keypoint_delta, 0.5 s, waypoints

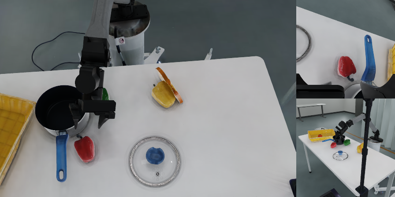R -189 877 385, -12 69 -72, -92 -34 -17, 73. Camera 971, 1 87 48, 100 -1 0

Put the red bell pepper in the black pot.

R495522459505500499497498498
